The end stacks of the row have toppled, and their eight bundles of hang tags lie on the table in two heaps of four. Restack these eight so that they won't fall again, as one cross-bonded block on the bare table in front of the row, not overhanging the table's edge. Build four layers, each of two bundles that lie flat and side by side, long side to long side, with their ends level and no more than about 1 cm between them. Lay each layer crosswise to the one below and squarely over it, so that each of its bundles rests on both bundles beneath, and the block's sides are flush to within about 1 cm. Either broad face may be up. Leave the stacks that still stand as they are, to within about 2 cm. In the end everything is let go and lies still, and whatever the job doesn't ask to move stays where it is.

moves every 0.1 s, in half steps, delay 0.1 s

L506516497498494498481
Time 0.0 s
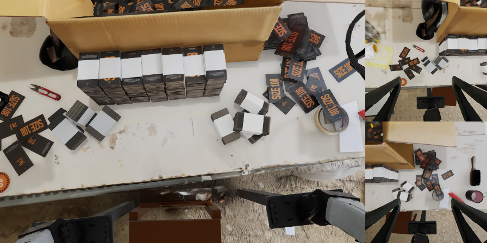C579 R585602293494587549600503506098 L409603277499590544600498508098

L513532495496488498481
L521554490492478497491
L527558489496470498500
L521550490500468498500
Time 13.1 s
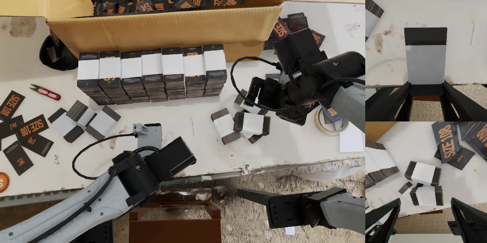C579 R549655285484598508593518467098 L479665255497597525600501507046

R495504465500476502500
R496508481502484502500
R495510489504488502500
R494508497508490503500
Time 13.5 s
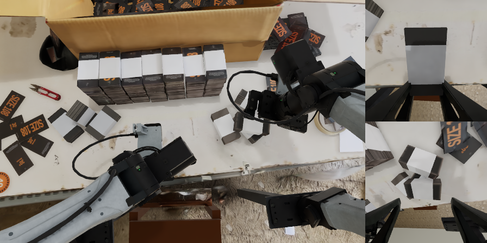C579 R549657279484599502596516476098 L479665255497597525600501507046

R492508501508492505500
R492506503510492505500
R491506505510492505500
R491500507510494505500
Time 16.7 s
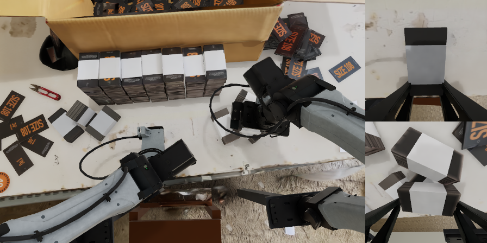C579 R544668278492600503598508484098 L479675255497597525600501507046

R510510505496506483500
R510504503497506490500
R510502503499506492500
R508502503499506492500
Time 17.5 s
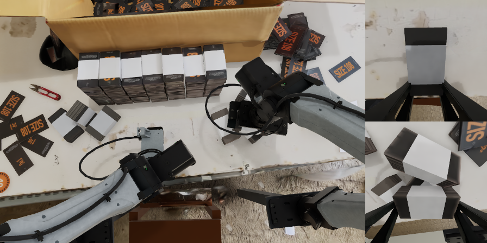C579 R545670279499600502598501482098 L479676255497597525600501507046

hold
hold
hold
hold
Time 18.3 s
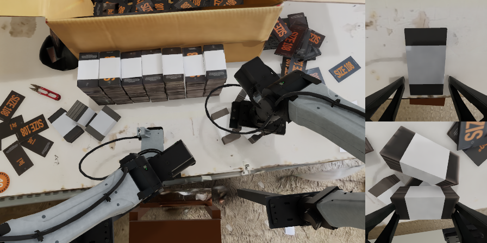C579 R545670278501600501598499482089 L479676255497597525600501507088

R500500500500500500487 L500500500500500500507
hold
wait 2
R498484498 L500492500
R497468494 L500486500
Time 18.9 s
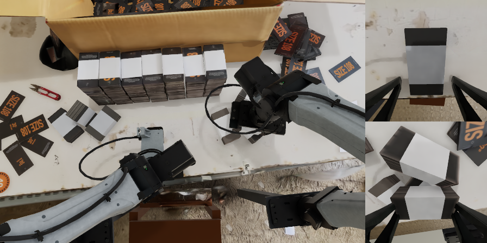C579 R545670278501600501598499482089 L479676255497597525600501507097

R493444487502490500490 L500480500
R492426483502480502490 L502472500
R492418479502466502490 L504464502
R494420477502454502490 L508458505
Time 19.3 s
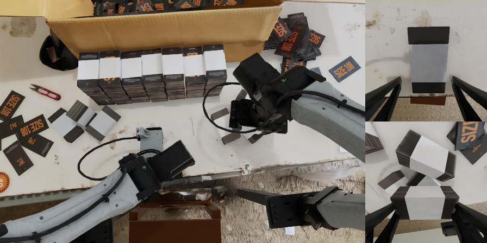C579 R544663278501600501599499486089 L478675255496597524600502507097

R487432473500446500490 L510446505504504496500
R481442468498442498490 L508436505504508496500
R467452469498440500490 L487430509509518495500
R459460472500440500490 L466428515511526495500
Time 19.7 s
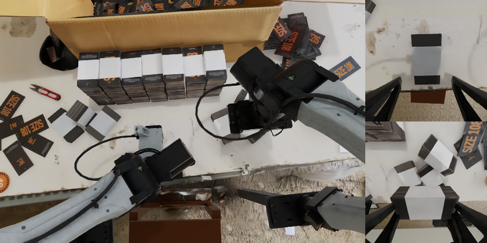C579 R540653275500600501600500510089 L479668255498597526600500505097

R452474475500440500490 L440444520512532497500
R448488477500440500490 L417468522512534501500
R448502481498442500490 L410490519510538505500
R445508484500442500490 L418494520512542503500
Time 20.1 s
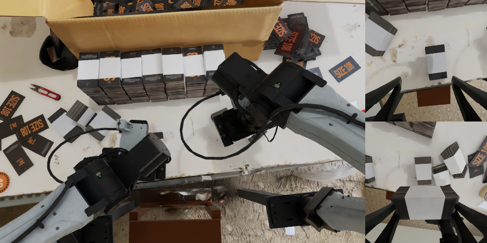C579 R532649272499600501593500538089 L468660258504594533600498493097

R443508488500442500490 L429492525514546499500
R439508490502440502490 L435492528515548495500
R437510492502440504490 L439492530517548496500
R437512492504440504490 L441492530519550496500
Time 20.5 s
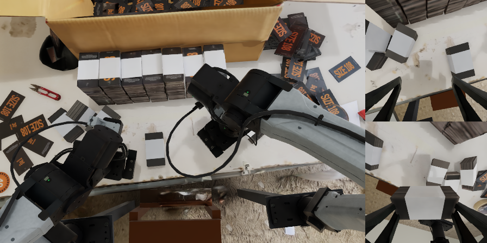C579 R524651269501600499578500562089 L451660262506593537598502479097

R434512493504442504490 L445490531520552496500
R432512495503442506490 L446488533523554494500
R432512497503442506490 L448486533525556494500
R434512495503440506490 L450484535527558495500
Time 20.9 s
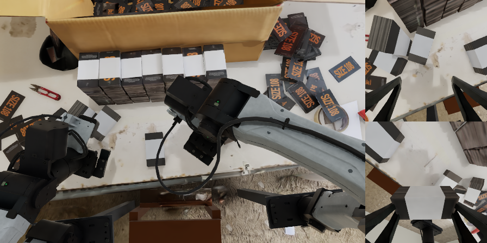C579 R515654267501600499558500581089 L436661265510590542594505466097

R432512493501440506490 L452482537529558495500
R432512493501440506490 L452482539530558497500
R432514493501440506490 L452484541532558497500
R439516492501442506490 L453478546536554498500
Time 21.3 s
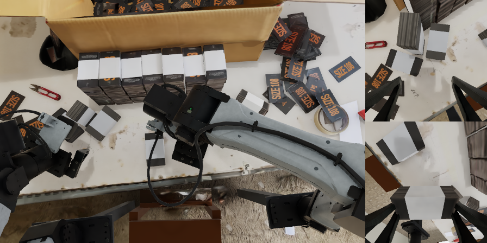C579 R506657266501600499534500594089 L423662267518588544587507451097

R452512493501454506490 L471468547536546498500
R458516494501458506490 L479472552536540498500
R460516496501460506490 L485478549534534497500
R458518496501462506490 L479486546530528497500
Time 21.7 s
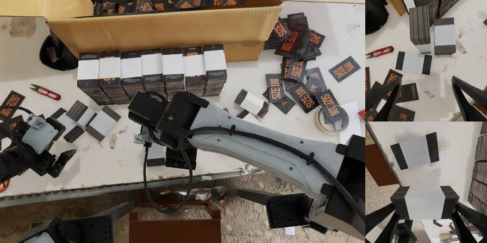C579 R499660265501600499513501599089 L416664270525585547578511438097

R466514497500470504490 L488480541526522497500
R472514497500478504490 L496478540524516496500
R478514500499484506490 L500478536522512496500
R482516498501488506490 L503484532519508494500
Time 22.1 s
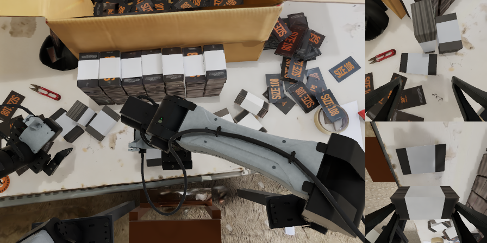C579 R496662265501600499501501600089 L413665273528582549572515433097

R482518496499488506490 L503488528515506493500
R484522494500490504490 L503492526513504491500
R487528493498490502490 L506492525513504491500
R491526491498492502490 L506492523513504491500
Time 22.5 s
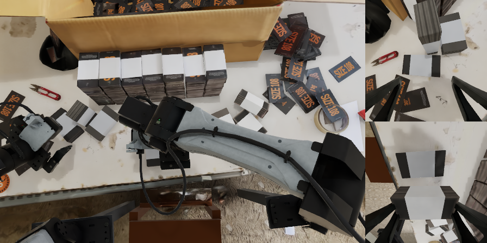C579 R494664266499600500497500600089 L412666274528582550571517432097

R493520491498492502490 L508490519511504491500
R495514491498494502490 L511490515511504491500
R497512492498494502490 L511490513509504489500
R499512492498494500490 L511490513509504489500
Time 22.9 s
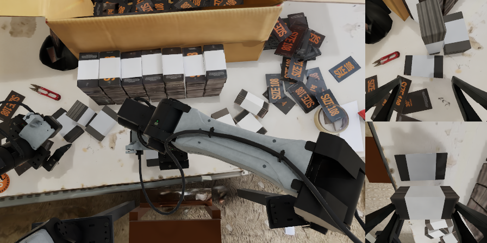C579 R493665266499600500496500600089 L412666275527581551571519432097

R499512492498494500490 L513490513509504489500
R499510492 L511488513509504491500
R499508494 L509488511509504491500
R500504498 L507490509507502493500
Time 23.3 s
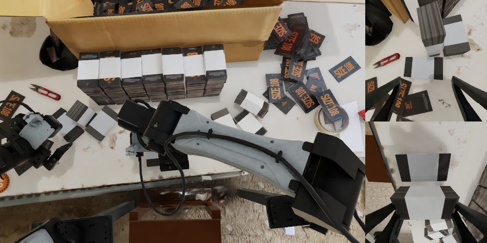C579 R493666265499600500494500600089 L412666276530580552571518432097

L505494507504502496500
L502496504
hold
hold
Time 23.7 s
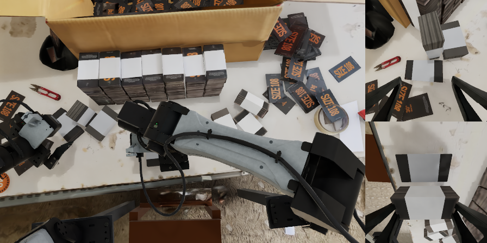C579 R493667265499600500493500600089 L413665277532578554571518432097

hold
R500508498 L505508509500502502500
R498518498 L510516517502504502500
R498526498 L508520517
R498530500 L507522513
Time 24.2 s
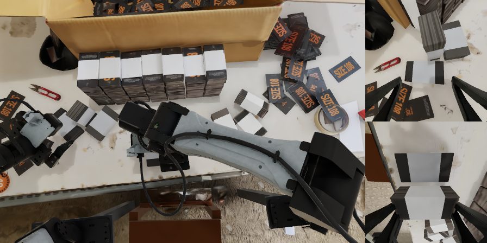C579 R493668265500600500493500600089 L414666278533577554570519431097

R496530500 L497520512
R494530501 L491520513
R492530501 L488518515496498500500
R492530501 L486512515
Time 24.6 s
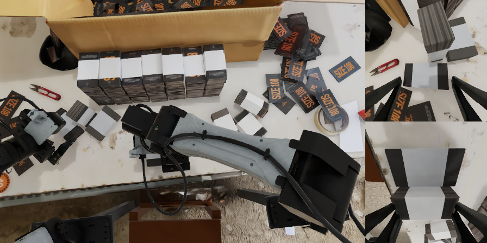C579 R494673265500600499493501600089 L414670280534577554569518430097

R492520501 L488500515
R492510501 L493502513496500496500
R492500501 L497508508491502491500
R494498501 L502512504487504489500
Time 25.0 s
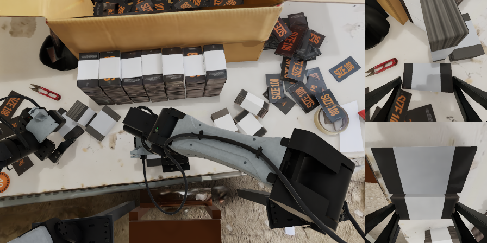C579 R493677265500600500493500600089 L413672281535578552570515430097

L504514500485504488500
L504512498485504486500
L502514498485506486500
L502512498485504488500
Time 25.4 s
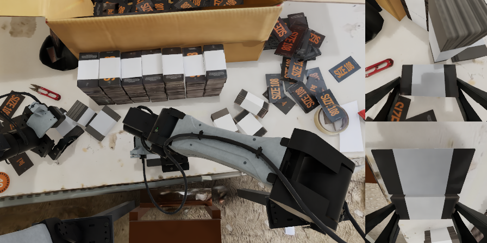C579 R493677265500600500493500600089 L413674283541579546569507428097

L502506496491504493500
L503500494494502495500
L503498494
L502498496
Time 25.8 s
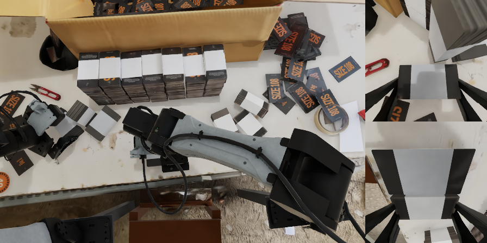C579 R493677265500600500493500600089 L413676283544579542568502427097

hold
hold
hold
hold
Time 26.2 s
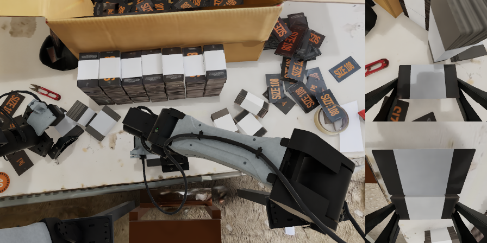C579 R493677265500600500493500600089 L413675283545579542568501426097

hold
hold
hold
hold
R498498500500500502514 L500500500500500500477
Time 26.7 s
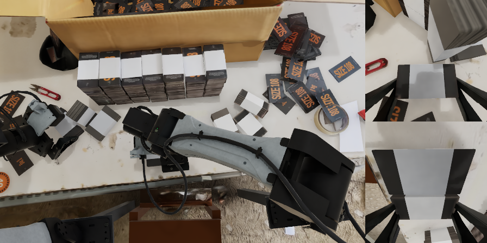C579 R493677265499600500493500600089 L414675282545579541568500426097

R498500500500500502510 L500500500500500500477
R500500500500500500508 L500500500500500500487
L500500500500500500487
L500500500500500500487
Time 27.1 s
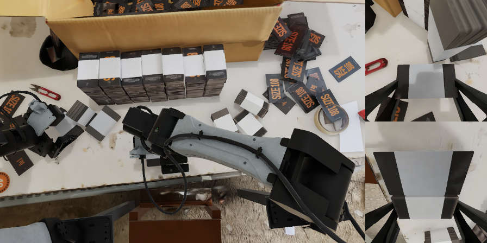C579 R493677265499600500493500600097 L414675282545579541568500426089

hold
R502490500 L500494498
R502480500 L500486496
R502470498 L501472494
R506464497 L499456492
R510448497500510498500 L499434490502496502490
R510432497500520500500 L499418486502492504490
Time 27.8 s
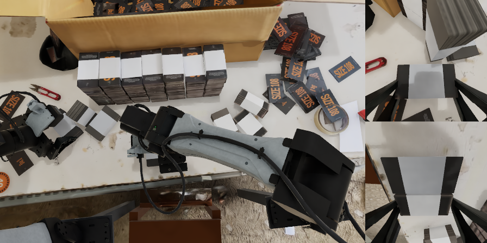C579 R492674265499600500494500600097 L414673281546580540568498427089

R508416497502534502500 L500410482500486504490
R508408497502544504500 L500410478496480504490
R513406495502552504500 L501412474492476503490
R515410493502554502500 L499414474490474503490
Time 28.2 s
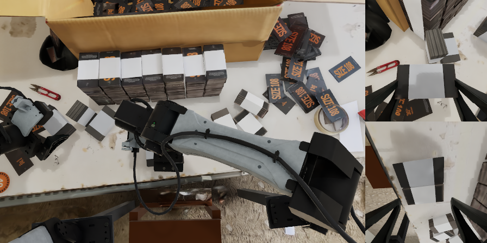C579 R491665266497600501509499600097 L414659280542579544571501430089

R526420499500558502500 L502414478490472503490
R534426503502558502500 L506414482490472503490
R555442514502560502500 L530432483490472503490
R564454523502558502500 L556448483492472503490
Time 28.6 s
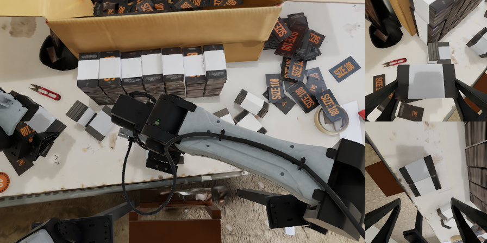C579 R492655265495600502534499594097 L414646278536580547579500439089

R575470532502560504500 L574468483492470503490
R581484532500560502500 L574482485494466501490
R577492530500558504500 L568500487492462501490
R567490533503558506500 L563504494496458504490
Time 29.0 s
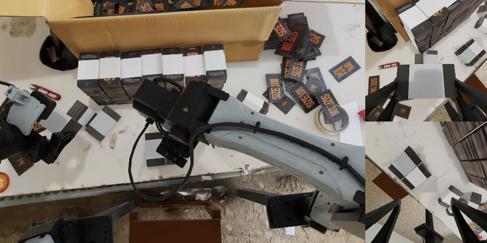C579 R502651269495600503559500581097 L428639275533582546583498444089

R563490534503558508500 L558500502501456506490
R561488536505556511500 L558496508505454507490
R563490536503556510500 L555494514510452505490
R563492534503556510500 L553492517512452503490
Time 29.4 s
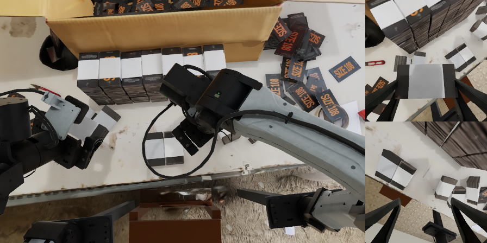C579 R512650274494600505579501561097 L443641271527586544588497452089

R561492534503556510500 L552490519514450503490
R561494532503556510500 L554488520516450504490
R561494532503556510500 L558488524516450502490
R563494532503556510500 L561478528520450500490
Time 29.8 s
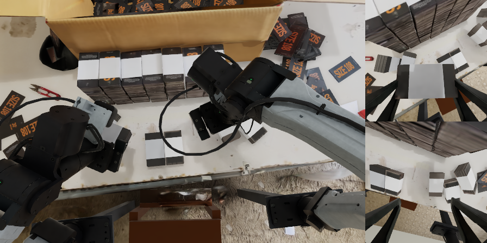C579 R521650279492599507593505536097 L456643268519588544593499462089

R563494532503554510500 L565466535526450497490
R563496532501554510500 L569462535529452495490
R563496530501554510500 L569466531529454495490
R563496530501554510500 L569470529527454495490
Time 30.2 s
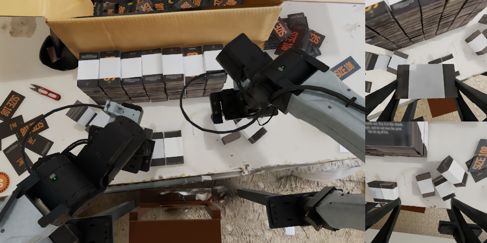C579 R531650283491599508599509509097 L469644267511588547597502475089

R563496528501554510500 L564488526527456495490
R561498528501554510500 L554506523527456495490
R561506528501554510500 L536526522526458497490
R558514526501550510500 L528530525527462495490
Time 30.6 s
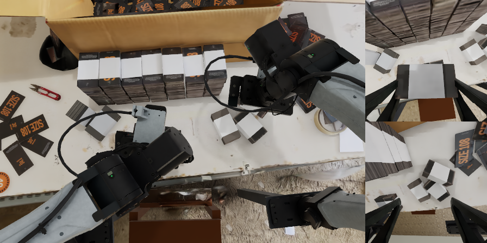C579 R541650289489599510597513481097 L481648267502587550599503489089

R540510518501536508500 L517512528527470493490
R531518515503534508500 L509508527527474493490
R523522514503532508500 L504510524525480494490
R525528511501534506500 L498518520522482498490
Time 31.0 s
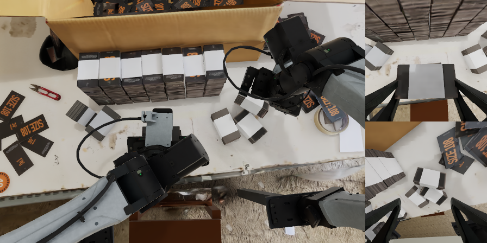C579 R547653292487599511591516461097 L485653268499585553600501501089

R521516512504526504500 L494512518520486502490
R513516509506518503500 L494502518520490502490
R509518507504512502500 L494496518520492500490
R512522505504510502500 L492498515520492502490
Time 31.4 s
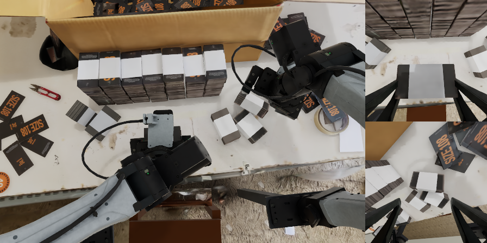C579 R549656292486598511585517451097 L485657268497584553600500504089

R512520505504508500500 L493500513518494504490
R512522505502508500500 L492500515518494504490
R512522505502506500500 L492500515518494504490
R512522503502506500500 L491500513518494504490
